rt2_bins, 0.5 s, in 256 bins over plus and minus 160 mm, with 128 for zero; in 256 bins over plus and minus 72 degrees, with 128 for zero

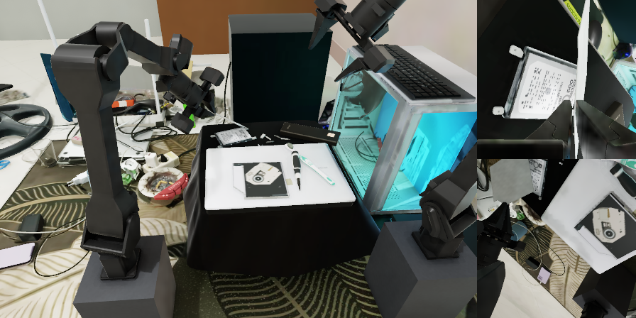R 244 -112 300, 24 51 -83, -72 -47 -51, 86. L 415 133 99, 43 -48 -77, 51 -57 64, 2. Camera -363 105 518, 80 -5 -60, -7 -100 -1

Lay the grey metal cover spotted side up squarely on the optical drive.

0 114 137 131 132 140 122 0 134 122 139 128 128 128 255
